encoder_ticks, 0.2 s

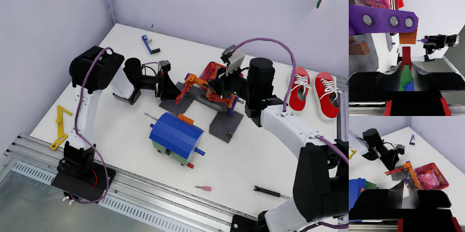R joints 27 92 60 13 -30 -8, 380 -18 190, 49 82 -29, 85 -52 -3, 12. L joints -6 128 50 79 74 -94, 357 94 99, 17 -99 1, 4 1 100, 27. Camera -153 -67 800, 50 17 -85, 33 -94 1
2353,3097,2728,2200,1704,1956,12,1984,3506,2615,2950,2892,982,27

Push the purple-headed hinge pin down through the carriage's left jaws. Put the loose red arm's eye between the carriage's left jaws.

2354,3085,2727,2224,1696,1964,0,1982,3513,2626,2957,2896,988,0
